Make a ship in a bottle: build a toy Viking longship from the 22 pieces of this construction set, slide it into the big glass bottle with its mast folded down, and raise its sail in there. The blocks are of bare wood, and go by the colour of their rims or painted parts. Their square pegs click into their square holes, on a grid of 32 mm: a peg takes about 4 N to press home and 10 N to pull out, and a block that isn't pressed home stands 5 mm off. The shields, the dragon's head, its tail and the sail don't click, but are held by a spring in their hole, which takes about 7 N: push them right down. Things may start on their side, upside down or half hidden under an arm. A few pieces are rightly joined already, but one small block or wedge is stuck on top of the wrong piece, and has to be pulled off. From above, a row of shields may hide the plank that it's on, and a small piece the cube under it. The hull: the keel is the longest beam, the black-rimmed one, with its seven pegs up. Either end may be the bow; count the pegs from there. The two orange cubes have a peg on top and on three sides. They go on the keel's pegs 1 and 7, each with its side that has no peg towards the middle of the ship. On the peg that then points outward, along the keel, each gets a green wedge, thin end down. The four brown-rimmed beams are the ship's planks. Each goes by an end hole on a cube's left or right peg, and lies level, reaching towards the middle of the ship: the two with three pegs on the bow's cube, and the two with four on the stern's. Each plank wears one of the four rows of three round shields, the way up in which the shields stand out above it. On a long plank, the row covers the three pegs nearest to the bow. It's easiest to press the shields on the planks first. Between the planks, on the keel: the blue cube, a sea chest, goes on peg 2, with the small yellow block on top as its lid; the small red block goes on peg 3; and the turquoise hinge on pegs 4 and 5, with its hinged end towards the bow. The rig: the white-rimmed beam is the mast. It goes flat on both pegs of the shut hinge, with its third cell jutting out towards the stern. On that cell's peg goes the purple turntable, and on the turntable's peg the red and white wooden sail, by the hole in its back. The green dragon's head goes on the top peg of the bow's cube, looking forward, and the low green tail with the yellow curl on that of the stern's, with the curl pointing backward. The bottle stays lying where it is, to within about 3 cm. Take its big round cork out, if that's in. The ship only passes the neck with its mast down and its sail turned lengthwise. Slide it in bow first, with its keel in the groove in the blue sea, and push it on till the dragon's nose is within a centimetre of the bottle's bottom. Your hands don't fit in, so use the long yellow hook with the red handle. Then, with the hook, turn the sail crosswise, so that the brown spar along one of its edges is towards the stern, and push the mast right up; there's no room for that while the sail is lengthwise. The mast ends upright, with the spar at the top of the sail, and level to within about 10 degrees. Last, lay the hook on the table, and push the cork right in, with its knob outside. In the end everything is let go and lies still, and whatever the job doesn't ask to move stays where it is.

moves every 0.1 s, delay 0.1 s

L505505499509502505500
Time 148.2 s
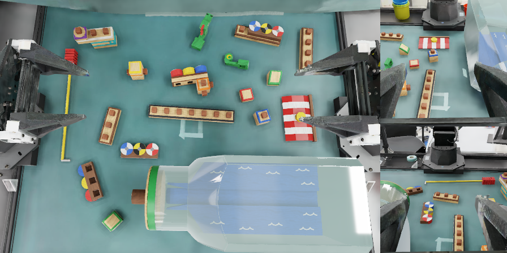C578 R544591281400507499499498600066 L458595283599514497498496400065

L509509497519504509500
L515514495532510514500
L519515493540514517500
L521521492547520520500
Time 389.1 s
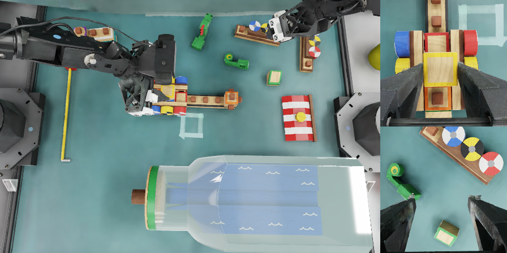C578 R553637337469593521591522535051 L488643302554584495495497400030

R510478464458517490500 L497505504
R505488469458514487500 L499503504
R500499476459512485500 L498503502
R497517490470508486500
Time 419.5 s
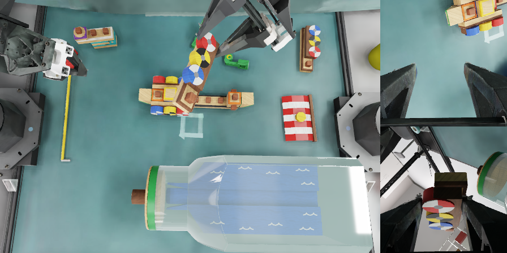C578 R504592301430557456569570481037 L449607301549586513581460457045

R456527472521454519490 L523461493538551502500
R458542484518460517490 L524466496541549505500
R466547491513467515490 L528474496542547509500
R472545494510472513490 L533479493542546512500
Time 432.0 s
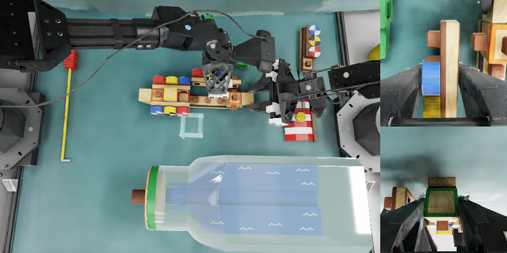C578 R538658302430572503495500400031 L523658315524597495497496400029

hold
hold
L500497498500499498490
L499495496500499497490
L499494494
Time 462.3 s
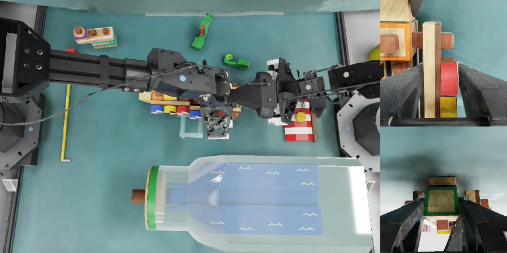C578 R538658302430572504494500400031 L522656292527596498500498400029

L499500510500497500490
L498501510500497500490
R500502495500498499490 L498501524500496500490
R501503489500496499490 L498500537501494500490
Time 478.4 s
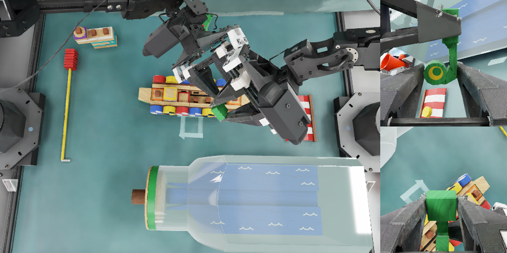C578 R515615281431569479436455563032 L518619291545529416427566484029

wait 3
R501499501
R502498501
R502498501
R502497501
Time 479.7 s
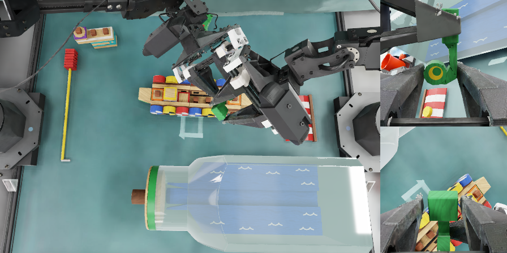C578 R515614281431569478436456562036 L518619291545529416427566484029

hold
hold
hold
hold
hold
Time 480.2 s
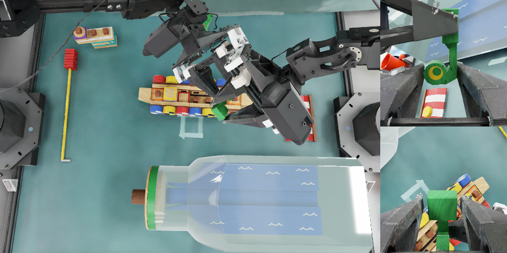C578 R515614281431569478436455562036 L518619291545529416427566484029

hold
R500500500500500500465
R500501500500500500465
R500501500500500500474
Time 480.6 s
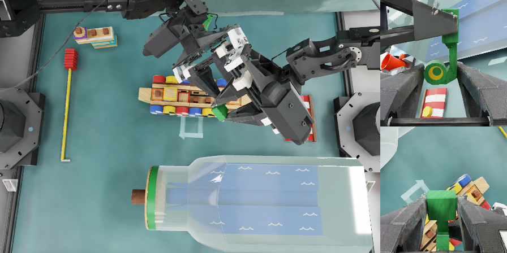C578 R515614281431569478436455562027 L519619291545529416427567484029

R500501500500500500474
R500501500500500500474
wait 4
L499500500500500501514
L500500499500500501513
L494497511500500500511
L488493521
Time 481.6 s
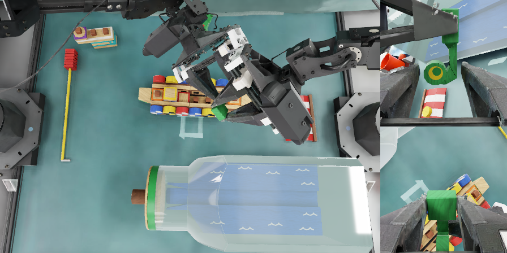C578 R515614281431569479436455563027 L518619291545529415427566484041

R508495503499501498490 L476493535507502506500
R517488505498501496490 L467495543515505511500
R517499507492508486490 L463502547525506518500
R514514508488515477490 L464509548532505523500
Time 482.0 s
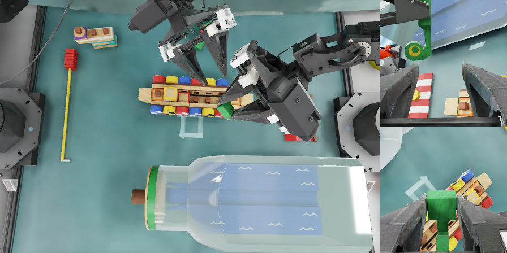C578 R519613282434571478436460565027 L510618302538542418420560494041

R509528512487523468490 L473523550538504524505
R508538516489528462490 L482532553542504522505
R510540524494534461490 L496542557544505518500
R512538528499537462490 L507552557544508516500
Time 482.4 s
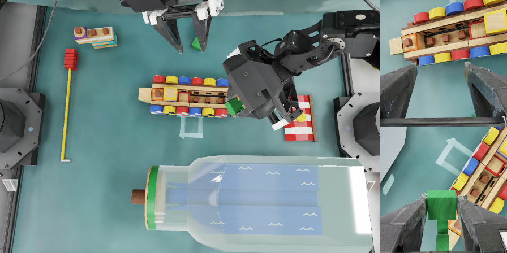C578 R523622286460590481453497588027 L500624321518582446408533519045

R512531530504535468490 L515552550540509513500
R512527529507532472490 L518545545537510510500
R507527521507521482490 L515538534527508507500
R503528513505511490490 L512536524519507505500
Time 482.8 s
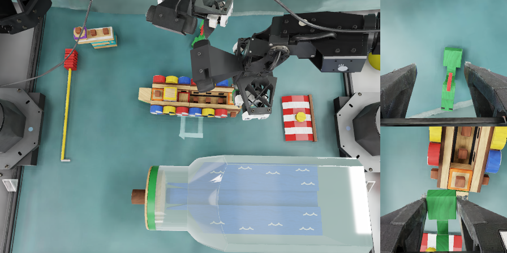C578 R527635296492600494497506600027 L505638337503599489408507538045

R500523509504504496490 L505532517511504504500
R501519508503502498490 L500530512506502503500
R503517506502501498490 L498526508503501503500
R503515506 L495528506501501504500
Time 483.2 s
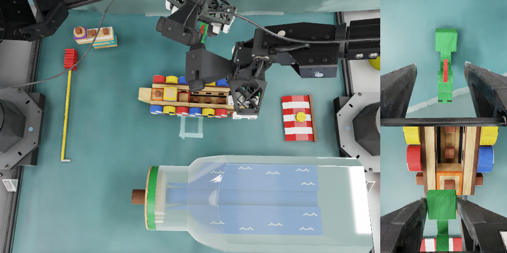C578 R527642299497600498504502600027 L507646343500600502409500541045

R502510505 L495523504501501504500
R502505504 L495518503501501503500
R502503503 L496514503500501503500
R502502502 L497512502
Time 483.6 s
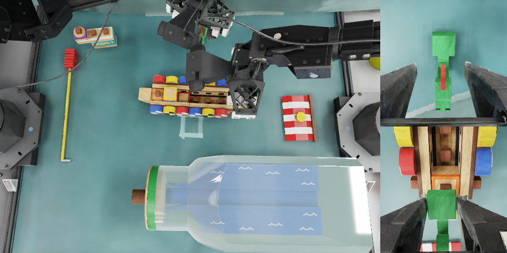C578 R527645299498600498505502600027 L506649343499600502409498542045

R502503502 L497512502
R502502502 L497511503
L498507503
L499504503
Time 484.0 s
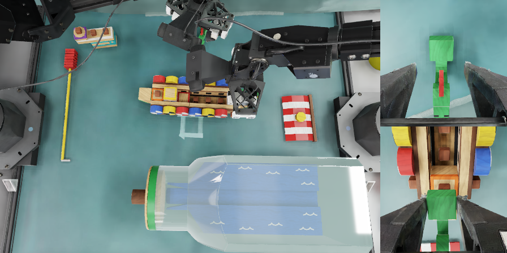C578 R527645300498600499505501600027 L506651343497600502409497542045

L499502502
L501501500
hold
hold
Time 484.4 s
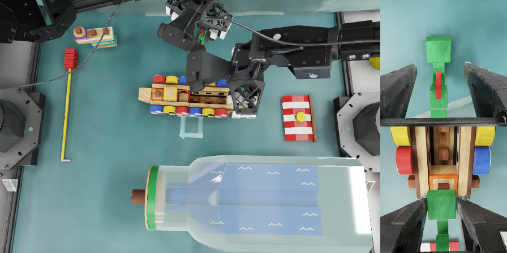C578 R527645300499600499504501600027 L505652344497600502409496542045

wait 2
R500503500501500499490
R499505502502500498490
R499507501
R498506500
R498503499
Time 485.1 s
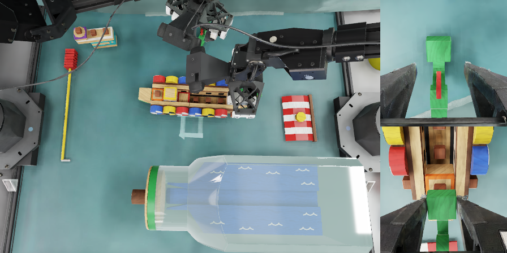C578 R528647301501600500505500600027 L505652344497600502409496542045

R498501499
R498500499
R498500499
hold
R498500499
R498500499
R499500498
R499499499
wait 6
R500500499499500501490
R499499498
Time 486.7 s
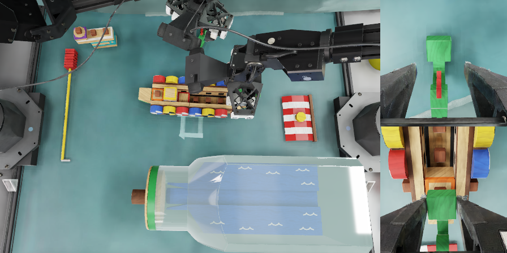C578 R527648301501600501505499600027 L505652344497600502409496542045

hold
hold
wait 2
R500501499
R501503499
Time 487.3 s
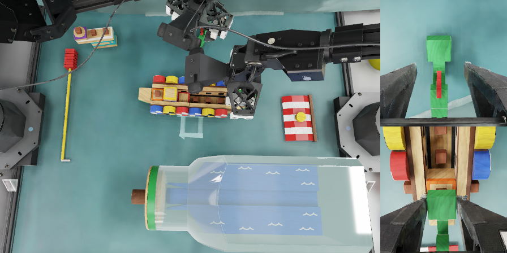C578 R527648300500600500505500600027 L505652344497600502409496542045

R501504499
R500505500
R501507499
R502509499
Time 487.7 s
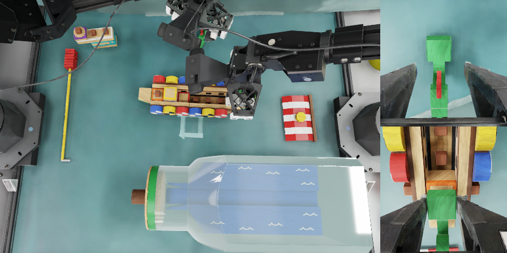C578 R527649300499600500505500600027 L505652344497600502409496542045

R503510499499500498490
R505512500499500497490
R505513499499500496490
R507514499499500496490
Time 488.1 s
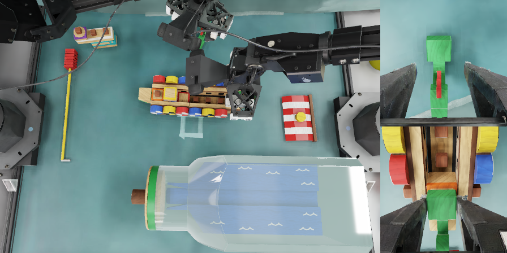C578 R527650300499600500505500600027 L505652344497600502409496542045

R508514499499500495490
R509514499499500495490
R510516499499500495490
R511518498499500494490
R500500500500500500490
hold
R501502500
R502502500
R502502500500500499514 L503505496502501499500
R502502500500500499514 L505511492504501499500
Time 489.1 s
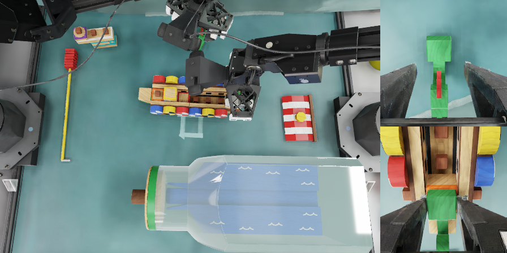C578 R527651300499600500505500600028 L506653344497600503409497542045

R501502500500500499512 L501519496503500500500
R501502500 L498524500
L495526503
L494527504
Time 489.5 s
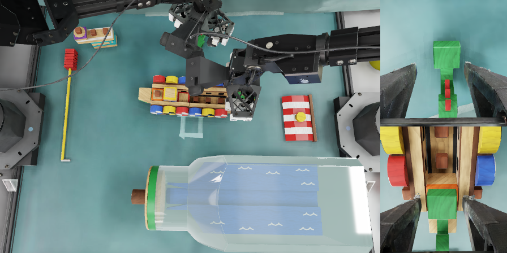C578 R527651300499600500505500600040 L507658343499600506410497543045

L494520503
L494513502
L495507503
L495506502
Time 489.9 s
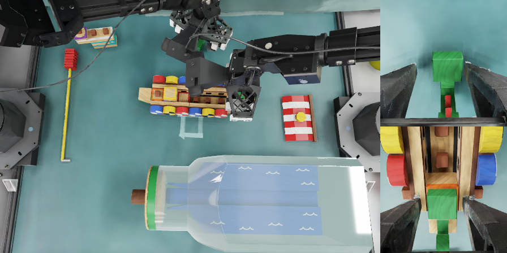C578 R528651300500600500505500600040 L507662343499600506410497543045

L495505503
L495504502
L495504502
L497502502
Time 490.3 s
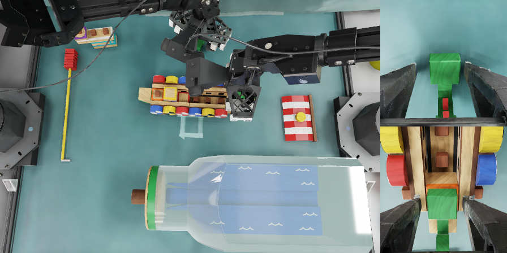C578 R528652300500600500505500600040 L507663344498600506410496543045

L498501500500499500460
L500501499500500500460
L500500499500500500469
L500499500500500500474
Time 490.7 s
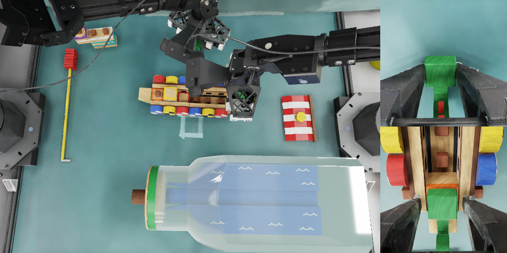C578 R528652300500600500505500600040 L506664344498600505410496543027

L500499500500500500474
L501499500500500499474
L501499500
L500500500
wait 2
R499489500
R499478500
R506466505500502503500
R511455511501505506500
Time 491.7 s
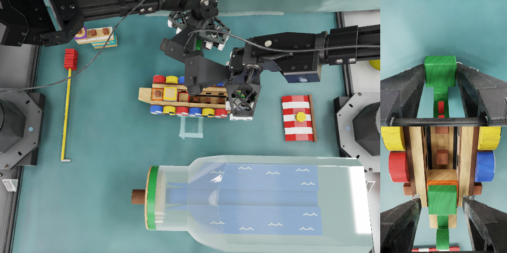C578 R528648300501600500505500600040 L506664344498600505410496543027

R526458522502510509500 L500487500
R541468531502515510500 L501474500
R545480530502516510500 L501454498501496498490
R542487525502515509500 L505434497503492494490
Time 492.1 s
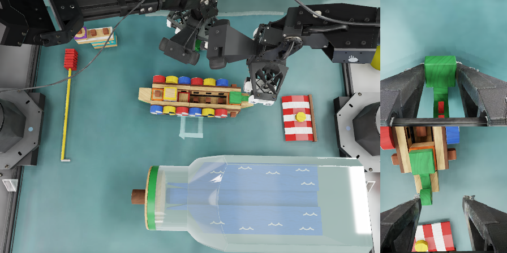C578 R536635307491600502515499599040 L504663343495600504409494542027

R534494517502512507500 L507415493504486488490
R529497512502510505500 L506408488505481485490
R518499507501506503500 L501407482504479483490
R510501504500504501500 L495411476503478484490
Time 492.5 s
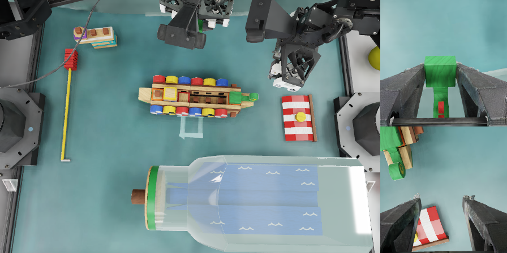C578 R547632313483598507528498596040 L505638342505600508402503521027

R506502502 L490414471501474483490
R504502501 L485418467499470482490
R504503501 L480430462494463481490
R504503501 L477442457490458480490
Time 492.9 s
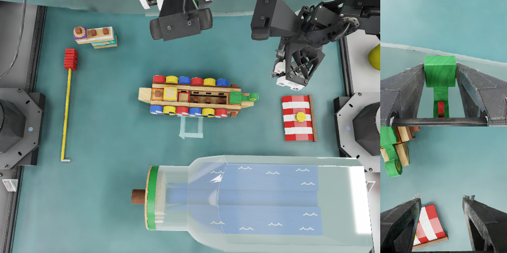C578 R548632313482598507529498596040 L500611333520597513404522483027

R503502501 L477469457485455485490
R502501501 L480490458483454488490
L482522461481454497490
L482543464481455504490
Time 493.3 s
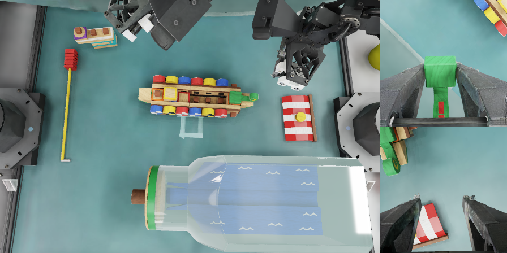C578 R549632313483598507530498595040 L491604318528596509442524422027

L481560469484460511490
L481567473487465515490
L482566477490473516490
L483562481493477515490
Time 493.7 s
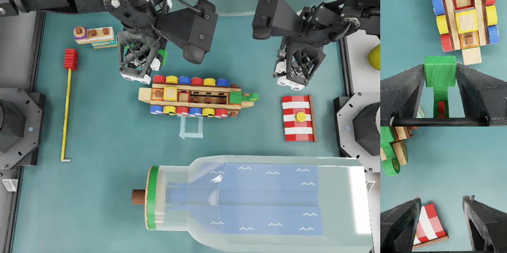C578 R549632313483598507530498595040 L485622310512599502480505402027

L489550487496486510490
L495542491498494506490
L500531491498499503490
L502525490498501502490
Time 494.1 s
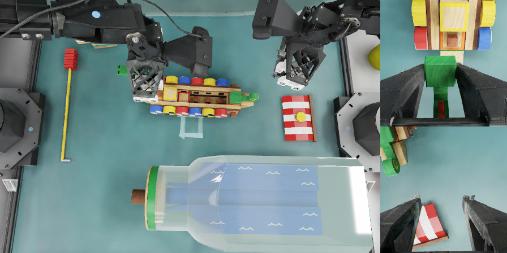C578 R549632313483598507530498595040 L481639307501600498498498400027

L503519490498502502490
L503518489498502502490
L502512492
L501508495
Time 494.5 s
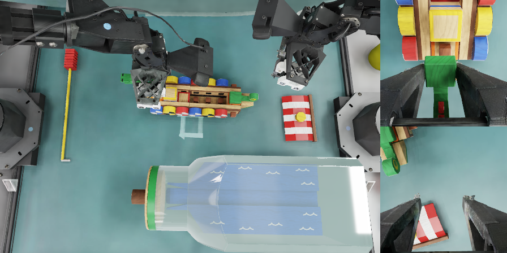C578 R549632313483598507530498595040 L481643305499600497497497400027

L502505497
L501504496
L501504496
L502503497
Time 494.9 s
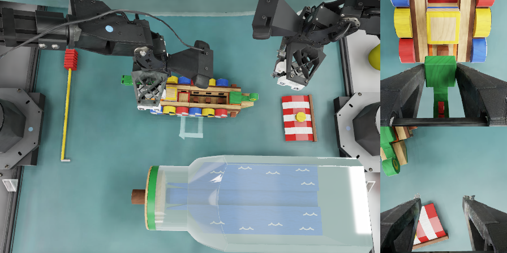C578 R549632313483598507530498595040 L482644304499600496497496400027

L501502498
hold
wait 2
L500504500
L500508501500501500490
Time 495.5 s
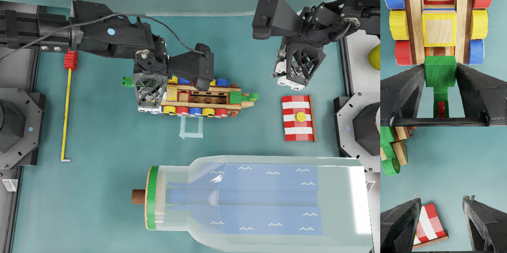C578 R549632313483598507530498595040 L482645303499600496497496400027

L499509500
L499509501
L499505500
L499502501
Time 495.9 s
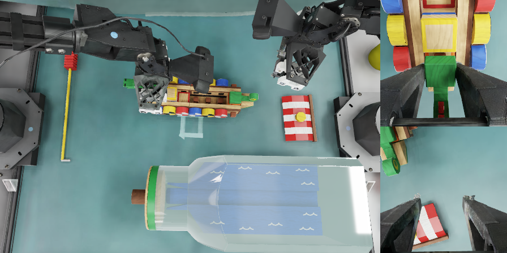C578 R549632313483598507530498595040 L482648303499600496496496400027

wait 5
L499500500
L498500501501500501490
hold
hold
hold
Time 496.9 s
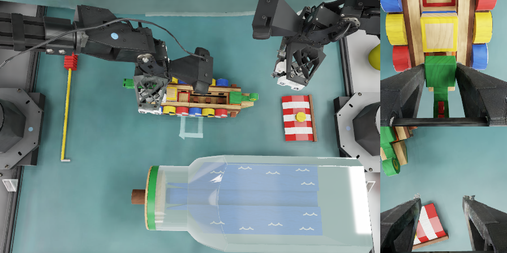C578 R549632313483598507530498595040 L481648304498600497495496400027

hold
L500501500
L500504499
L500505499
L501506499
L501507499500499499490
L501507499
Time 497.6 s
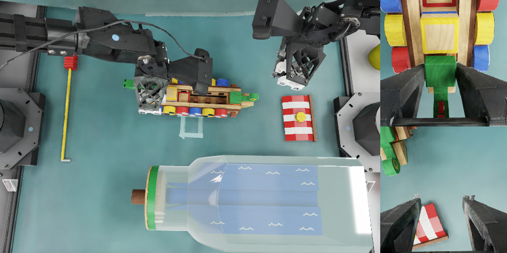C578 R549632313483598507530498595040 L481650304498600497496497400027

L499509499
L498509499500500502490
L496511499
L495511498500500503490
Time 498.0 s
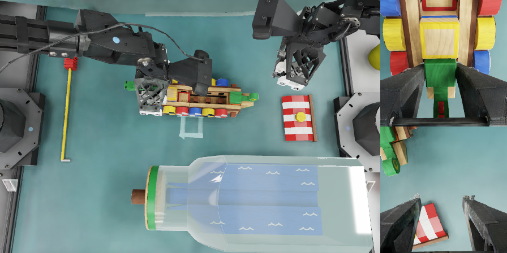C578 R549632313483598507530498595040 L482651304499600497496497400027

L494512498500500503490
L493513498499500504490
L492514498499500504490
L491516498499500504490
L490519498499500505490
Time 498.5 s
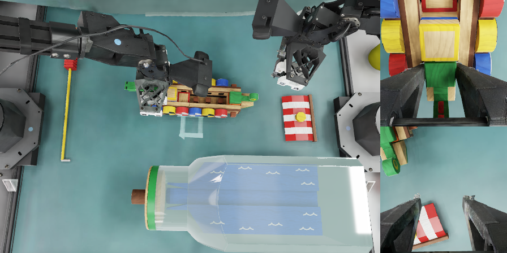C578 R549632313483598507530498595040 L482652303499600497496497400028

L500500500500500500490
L500500500
L498503499
L499503500
L499503500
L498504500500500502490
L498505500500500503490
L499506499500500504490
L499508499500500505490
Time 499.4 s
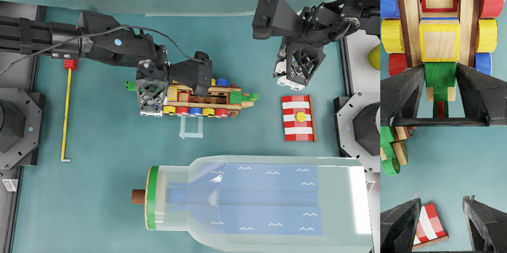C578 R549632313483598507530498595040 L482652304498600497496497400028

L498509499500500506490
L498509499500500506490
L498509499500500506490
L498509499500500504490
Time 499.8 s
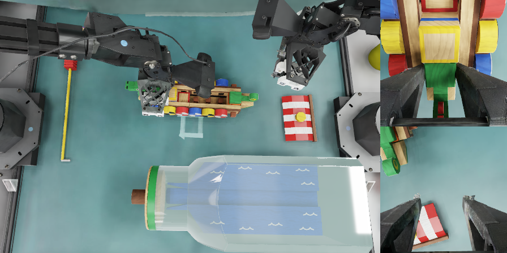C578 R549632313483598507530498595040 L482652304494600498497498400028

L498509499
L498509499
L498509499
L498509499
L498509499
L500500500500500500490
L500500500
L500499500
L500499500
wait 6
L500499500500500500514
L501499500500500500514
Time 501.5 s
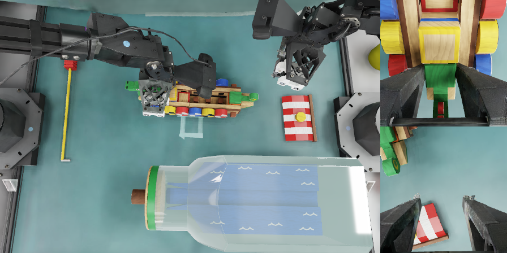C578 R549632313483598507530498595040 L482652304493600498497498400028

L500499500500500500512
hold
L502499501
L502499500
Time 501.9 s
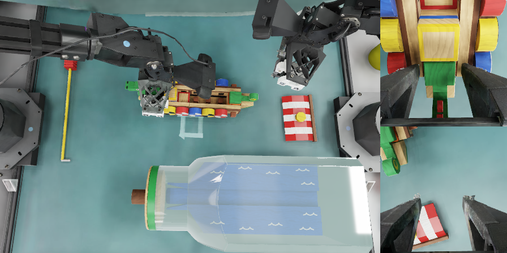C578 R549632313483598507530498595040 L481652303492600498497498400040

hold
L503486500
L504474500
L504454500
L505437500
L498439511502481497500
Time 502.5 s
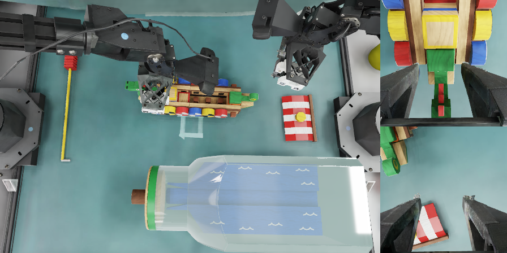C578 R549632313483598507530498595040 L482644304490600498497497400040

L491447522503463497500
L485466532504448497505
L481482539504441496505
L478490539504438496505
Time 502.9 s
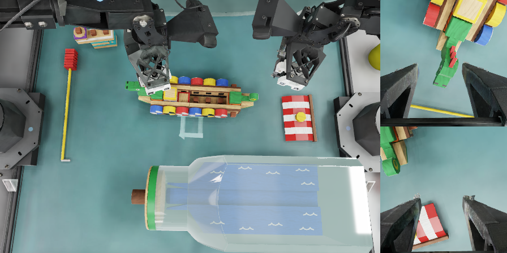C578 R549632313483598507530498595040 L478629313494600498552501414044

L474495537503438498500
L472497534503438498500
L471498533503438498500
L470498531503439498500
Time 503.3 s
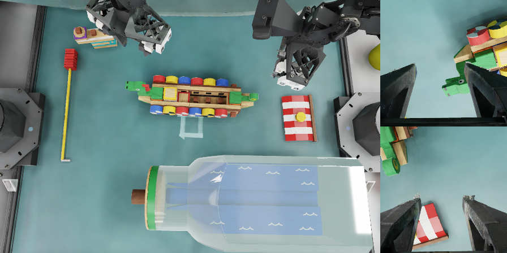C578 R549632313483598507530498595040 L471628324498600499595502468046

L469498530502439498500
L468499528502439498500
L467500527502438499500
L466500525502438499500
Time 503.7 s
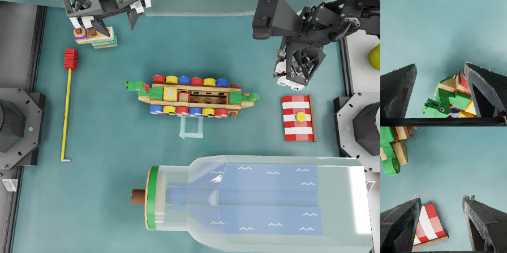C578 R549632313483598507530498595040 L461627335500600502589499545046

L465501523501438499500
L464502522501439499500
L464503520501439499500
L470515515501451499500
